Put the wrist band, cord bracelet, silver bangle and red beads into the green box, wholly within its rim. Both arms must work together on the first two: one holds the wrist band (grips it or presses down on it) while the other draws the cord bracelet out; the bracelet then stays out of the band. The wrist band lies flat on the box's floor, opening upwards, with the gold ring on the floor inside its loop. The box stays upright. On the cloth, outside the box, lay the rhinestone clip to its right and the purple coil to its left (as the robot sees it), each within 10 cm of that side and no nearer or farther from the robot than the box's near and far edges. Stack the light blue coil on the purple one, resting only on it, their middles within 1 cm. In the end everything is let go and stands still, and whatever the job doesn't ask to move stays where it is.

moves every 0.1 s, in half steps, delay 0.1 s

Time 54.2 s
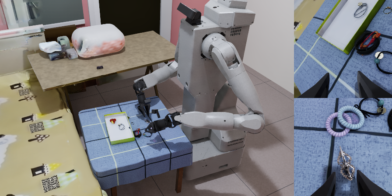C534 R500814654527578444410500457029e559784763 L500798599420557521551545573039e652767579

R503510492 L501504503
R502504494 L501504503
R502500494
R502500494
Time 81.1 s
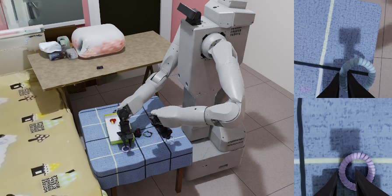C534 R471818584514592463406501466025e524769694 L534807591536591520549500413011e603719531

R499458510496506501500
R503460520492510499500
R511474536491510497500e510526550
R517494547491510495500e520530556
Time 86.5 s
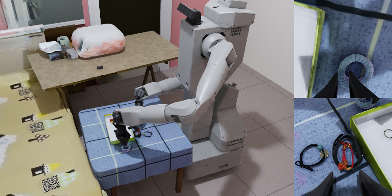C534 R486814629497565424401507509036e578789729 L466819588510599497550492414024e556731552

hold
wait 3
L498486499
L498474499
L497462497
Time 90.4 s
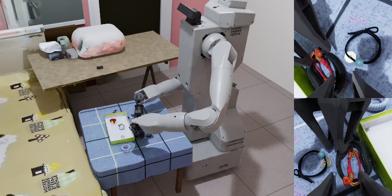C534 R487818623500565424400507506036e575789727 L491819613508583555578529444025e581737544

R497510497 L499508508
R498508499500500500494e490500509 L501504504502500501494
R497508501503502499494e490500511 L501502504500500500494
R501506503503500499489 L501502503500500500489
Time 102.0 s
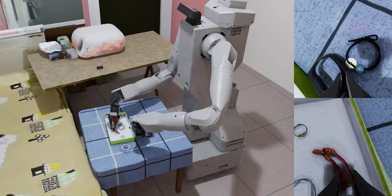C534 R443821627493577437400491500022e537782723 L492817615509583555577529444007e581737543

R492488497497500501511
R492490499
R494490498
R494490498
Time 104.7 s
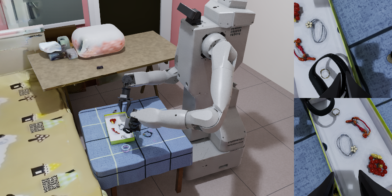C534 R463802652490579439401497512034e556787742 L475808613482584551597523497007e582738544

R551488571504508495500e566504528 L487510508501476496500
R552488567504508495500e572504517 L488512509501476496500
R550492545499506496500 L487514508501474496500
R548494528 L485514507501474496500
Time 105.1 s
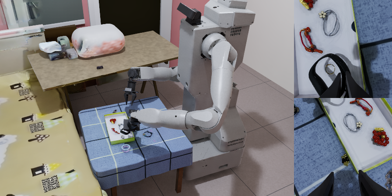C534 R471798666488580442402499518034e566788749 L471809612474585547597521516007e582740545

R523498519 L485520507499476496500
R507502511e515502488 L483524507499476496500
Re510504478 L488526509501486496500
L495528507e500524517
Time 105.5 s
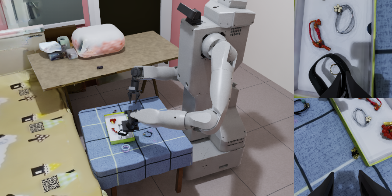C534 R475797670488581442402500519034e571788751 L466812613468585541593519533007e582744548

R506502496 L501524503e504518512
R504502499 L505522504
L505514504
Re505502487 L503508503
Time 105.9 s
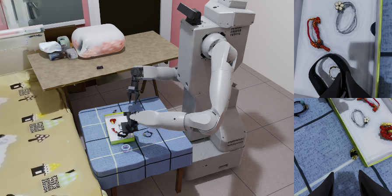C534 R475797669489580441402500518034e572788749 L466815613469585542593518533007e581746549

Re505502487 L501504503
L501504503
L501504503
hold
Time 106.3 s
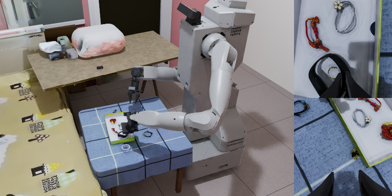C534 R476798669490580441402501518034e573788748 L466815613469585542593518533007e581746550

hold
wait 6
L501506496
L502514494
L502518494
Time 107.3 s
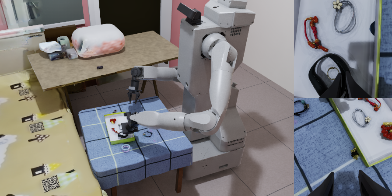C534 R476798669490580441402501518034e573788748 L466817613469585542593518533007e582746550

L503518497
L503512499
L500508500
hold
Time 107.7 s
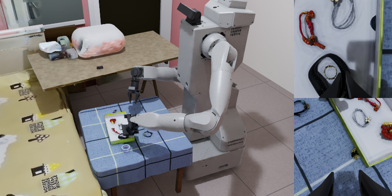C534 R476798669490580441402501518034e573788748 L467819612469585542593518533007e582747550

hold
hold
hold
L500502500499500502514
L500500500499500502511
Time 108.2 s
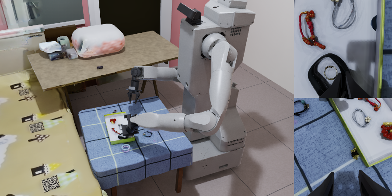C534 R476798669490580441402501518034e573788748 L466819612468585542593518533009e582747550

L502500501500500500506
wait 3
L498486499
L499474497
L498460499
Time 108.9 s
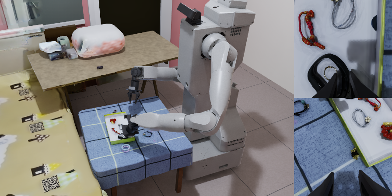C534 R476798669490580441402501518034e573788748 L467819613468585542593518533017e582747550

L496454494
L510458465503496499500
L525462441508492496500
L548470407509488493500
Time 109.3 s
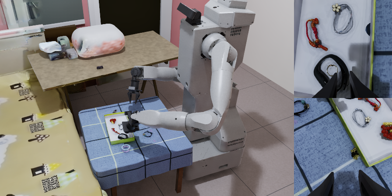C534 R476798669490580441402501518034e573788748 L468811612469584544593517534017e585744547

L557468389510486491500
L569472389510486489500
L568470393512486489500e583460464
L563470401512488491500e576464472
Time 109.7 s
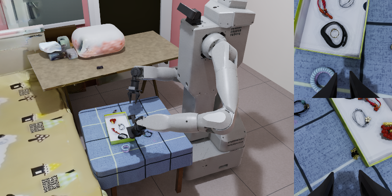C534 R476798669490580441402501518034e573788748 L478804592469582548590508543017e597736539

L561476407510488491500
L552486431505494491500
L537486445
L515488471
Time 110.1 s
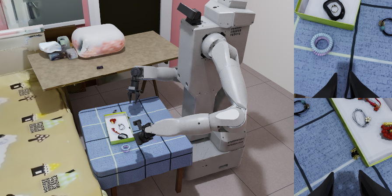C534 R476798669490580441402501518034e573788748 L488799575471581551587501549017e609729534

L505494491
hold
L501500504
hold
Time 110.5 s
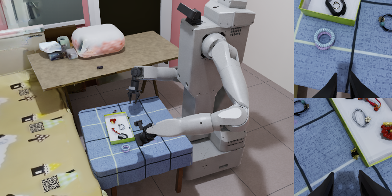C534 R476798669490580441402501518034e573788748 L489797572470581550587501549017e611727533

hold
hold
hold
hold
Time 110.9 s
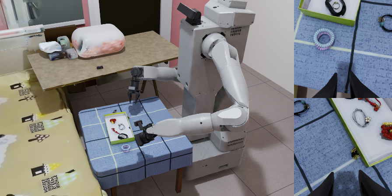C534 R476798669490580441402501518034e573788748 L489797572470581550587501549017e611727533

hold
hold
hold
hold
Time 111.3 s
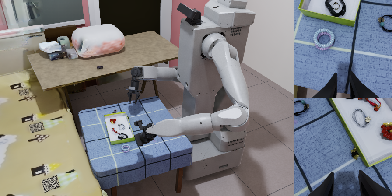C534 R476798669490580441402501518034e573788748 L489797572470581550587501549017e611727533

hold
hold
hold
hold
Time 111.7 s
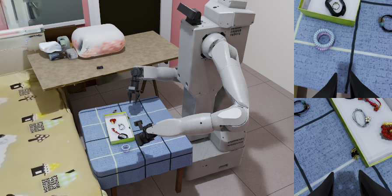C534 R476798669490580441402501518034e573788748 L489797572470581550587501549017e610727533

done
